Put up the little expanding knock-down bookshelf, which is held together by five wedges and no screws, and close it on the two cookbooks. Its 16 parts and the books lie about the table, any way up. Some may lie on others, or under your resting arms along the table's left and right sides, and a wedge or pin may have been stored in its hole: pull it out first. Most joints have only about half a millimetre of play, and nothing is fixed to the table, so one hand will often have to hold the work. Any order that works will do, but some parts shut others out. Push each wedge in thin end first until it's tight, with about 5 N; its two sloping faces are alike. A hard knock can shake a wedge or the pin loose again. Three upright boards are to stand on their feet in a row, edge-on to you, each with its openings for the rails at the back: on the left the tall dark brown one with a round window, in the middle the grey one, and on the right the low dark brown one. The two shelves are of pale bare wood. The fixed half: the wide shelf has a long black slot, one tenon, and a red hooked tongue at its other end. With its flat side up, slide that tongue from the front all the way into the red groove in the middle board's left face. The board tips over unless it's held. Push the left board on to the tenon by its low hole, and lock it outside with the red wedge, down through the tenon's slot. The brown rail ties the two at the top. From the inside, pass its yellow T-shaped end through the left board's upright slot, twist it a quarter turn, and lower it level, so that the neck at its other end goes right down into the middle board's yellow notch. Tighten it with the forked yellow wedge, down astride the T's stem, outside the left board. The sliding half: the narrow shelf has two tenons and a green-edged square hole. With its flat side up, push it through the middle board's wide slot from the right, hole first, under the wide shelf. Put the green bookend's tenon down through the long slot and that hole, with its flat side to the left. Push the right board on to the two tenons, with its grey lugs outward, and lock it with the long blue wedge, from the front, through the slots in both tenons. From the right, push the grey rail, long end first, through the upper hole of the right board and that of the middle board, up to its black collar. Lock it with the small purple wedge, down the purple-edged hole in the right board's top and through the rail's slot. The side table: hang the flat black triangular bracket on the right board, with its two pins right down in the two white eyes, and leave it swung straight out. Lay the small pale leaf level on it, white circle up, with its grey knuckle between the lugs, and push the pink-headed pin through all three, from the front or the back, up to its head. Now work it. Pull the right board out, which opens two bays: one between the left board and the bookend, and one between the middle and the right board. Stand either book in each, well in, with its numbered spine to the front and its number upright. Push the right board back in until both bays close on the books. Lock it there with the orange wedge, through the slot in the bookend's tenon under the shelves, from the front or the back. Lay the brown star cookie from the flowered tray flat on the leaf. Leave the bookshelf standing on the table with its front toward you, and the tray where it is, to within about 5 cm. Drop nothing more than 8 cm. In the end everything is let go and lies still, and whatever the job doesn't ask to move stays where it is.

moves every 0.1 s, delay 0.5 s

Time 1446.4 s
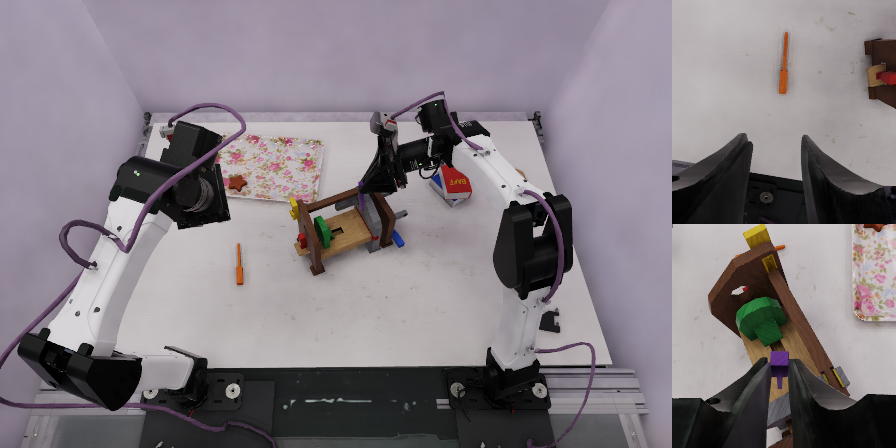C559 R513689388406534493500522597011 L445676360489584553597498523038

R499502508504501500490 L527503496501493503500
R499504505 L527503494503492502500
R500505503 L535504493504493503500
R500506502 L528503494503494502500
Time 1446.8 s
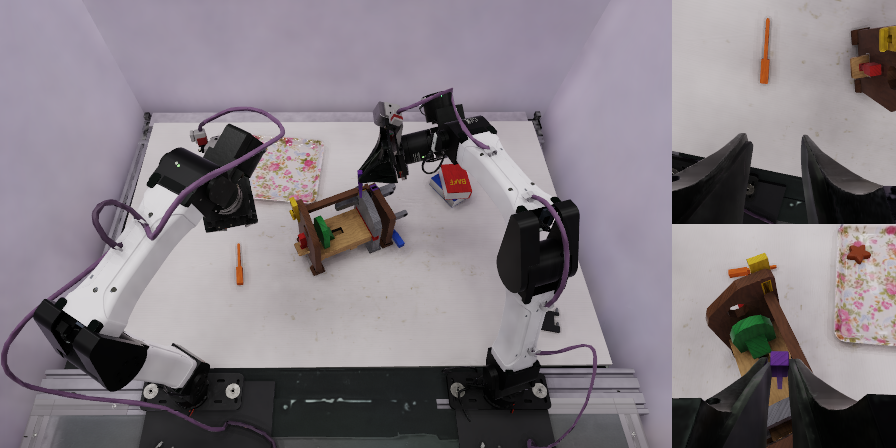C559 R512681390405530495497508600011 L456678359486585550597501525038

R500506501 L526504495504493502500
R500507500 L526505495506492502500
R501507500 L534506493508493502500
R501506500 L528504495507494501500
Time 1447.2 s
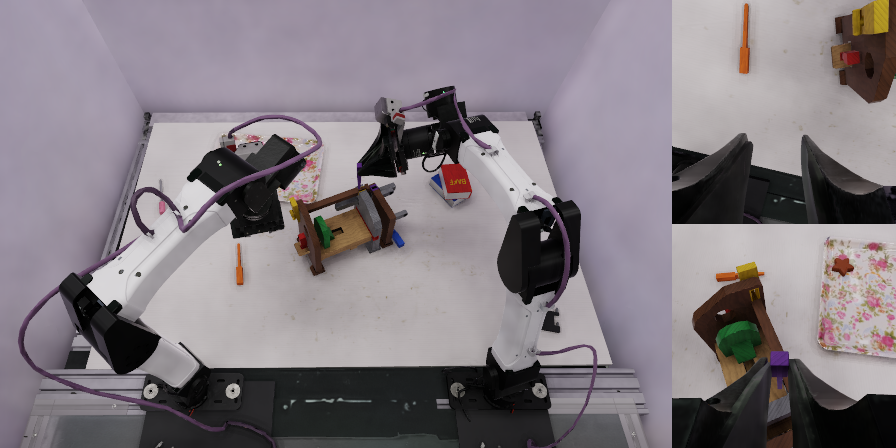C559 R512679393404528497497501600011 L466681357483586548596504526038

R501506500 L527506497508493500500
R501506500 L527506499511492499500
R501506500 L535509499513493498500
R500506500 L532508499511495498500
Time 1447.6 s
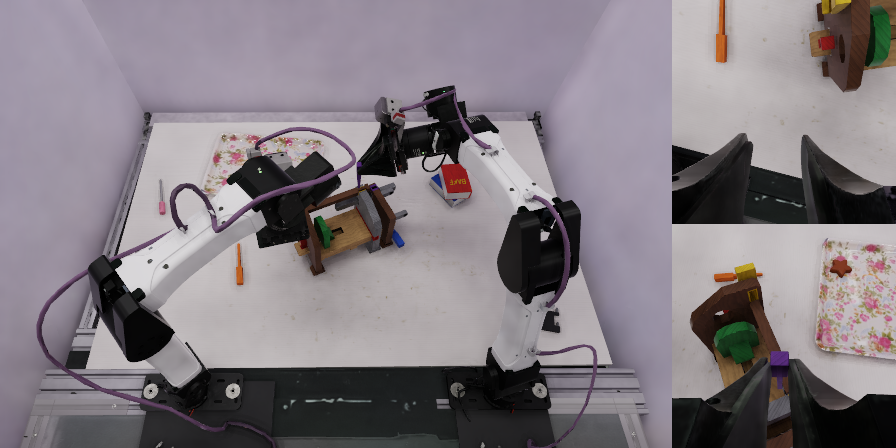C559 R512679393404528497497501600011 L476685355481585549596506528038

R500506500 L530513504513494497500
R500505499 L528516508515493496500
R500505499 L529521510517493496500
R500505499 L518528511514494499500
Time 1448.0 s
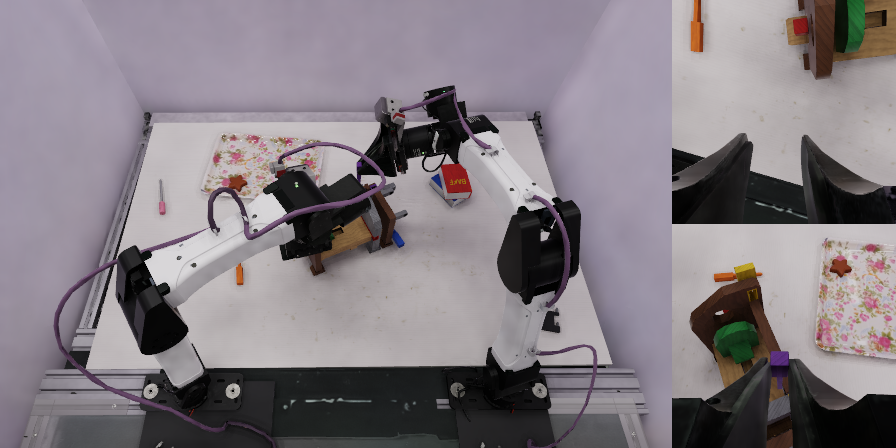C559 R512679393404528497497500600011 L486690352478583551595506531038

R500504499 L506528514512494501500
R500503499 L496522517511493501500
L494514517510494501500
L492510517508494501500
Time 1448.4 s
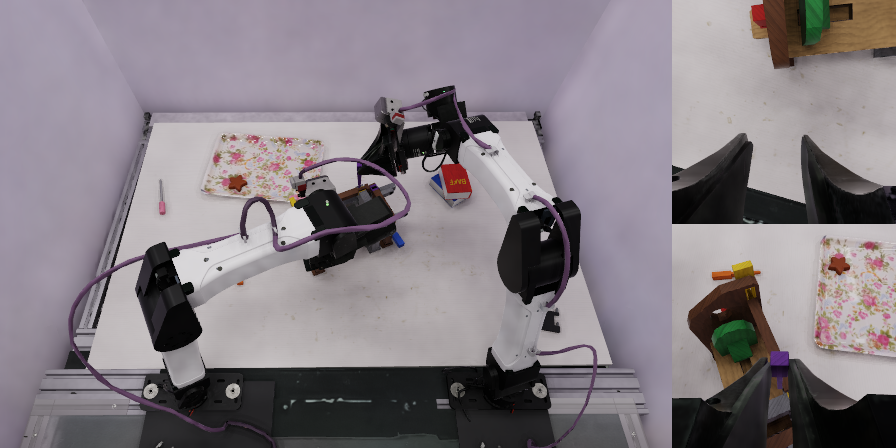C559 R512679393404529498498500600011 L496696352479578559594499534038

L491507515507495502500
L490506513505496502500
L490505511505496503500
L490504510504497503500
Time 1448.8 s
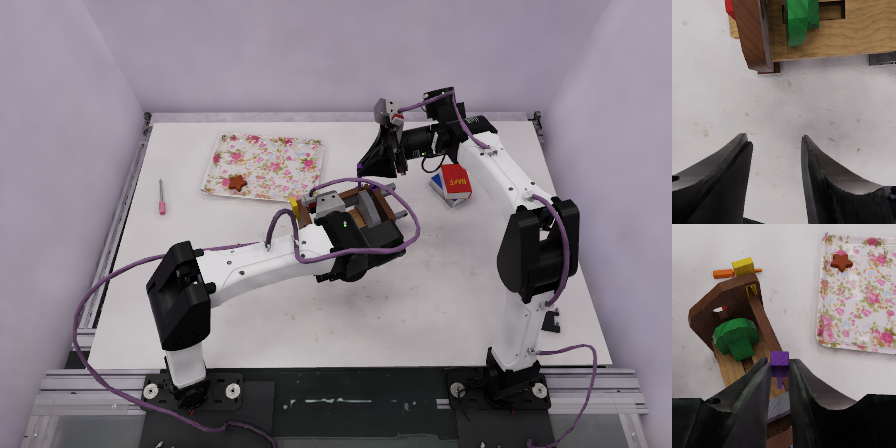C559 R512681393404529498498502600011 L498705353478575562593498536038

L490503509504497503500
L489504509504497504500
L490502508504498504500
L492500506504499504500
